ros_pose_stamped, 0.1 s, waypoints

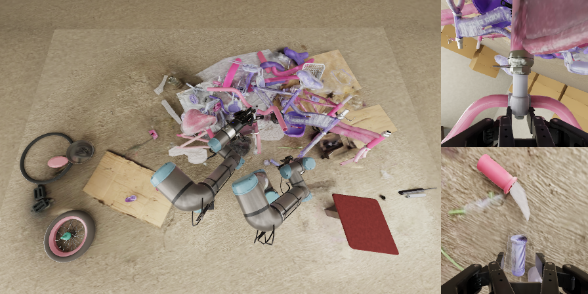R 251 -374 66, 13 15 -98, -77 64 0, 54. L 518 -98 432, 68 -73 -1, 65 61 -44, 27. Camera 94 113 1248, 25 -3 -97, -3 -100 2
right_pose: {position: {x: 0.2512, y: -0.3735, z: 0.0665}, orientation: {x: -0.421, y: 0.901, z: 0.042, w: 0.092}}
right_gripper: {position: 0.0537}
left_pose: {position: {x: 0.5179, y: -0.0982, z: 0.4321}, orientation: {x: 0.129, y: 0.698, z: -0.419, w: 0.565}}
left_gripper: {position: 0.0265}

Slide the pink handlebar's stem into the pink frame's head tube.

right_pose: {position: {x: 0.2509, y: -0.3742, z: 0.0665}, orientation: {x: -0.419, y: 0.902, z: 0.043, w: 0.094}}
right_gripper: {position: 0.0540}
left_pose: {position: {x: 0.5147, y: -0.1019, z: 0.4215}, orientation: {x: 0.129, y: 0.699, z: -0.419, w: 0.565}}
left_gripper: {position: 0.0000}
